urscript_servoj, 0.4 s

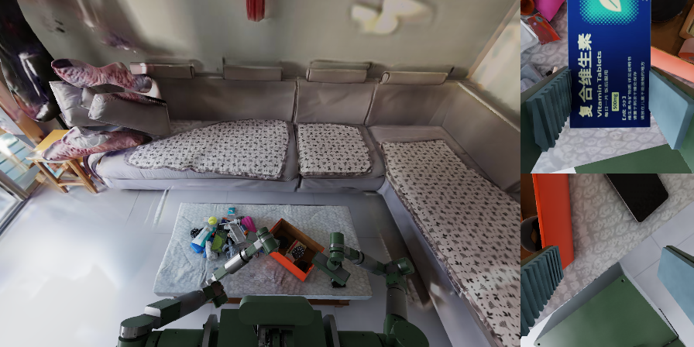R joints 158 -62 -138 -123 78 132 120, 318 -290 175, 14 -11 -98, -64 -77 0, 70. L joints -120 -114 145 -95 -2 121 -42, 456 5 155, 23 -5 -97, -30 -95 -2, 50. Camera -75 43 1275, 68 -1 -73, 1 -100 2
servoj([2.7506, -1.0803, -2.4122, -2.1400, 1.3549, 2.2977, 2.0887]) # right
rq_move(48) # right
servoj([-2.0954, -1.9912, 2.5230, -1.6511, -0.0406, 2.1163, -0.7337]) # left
rq_move(108) # left

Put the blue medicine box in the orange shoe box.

servoj([2.7516, -1.0846, -2.4135, -2.1319, 1.3552, 2.2944, 2.0846]) # right
servoj([-2.3949, -2.1185, 2.4859, -1.0810, -0.3111, 1.8183, -0.5018]) # left
rq_move(124) # left
